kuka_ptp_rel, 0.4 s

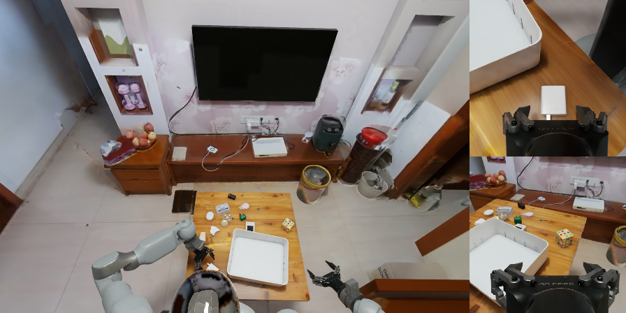R joints -108 63 84 113 15 -26 -66, 309 -451 240, 75 33 -57, 41 -91 0, 102. L joints 25 -47 41 -90 3 6 72, 345 76 48, -26 -39 -88, -83 56 -1, 80. Camera -66 -45 1394, 68 0 -74, 3 -100 2

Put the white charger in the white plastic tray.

L: PTP_REL {A1 -0.90, A2 -0.80, A3 3.55, A4 1.16, A5 -0.76, A6 -0.03, A7 -3.01}
L: GRIP(79.5)
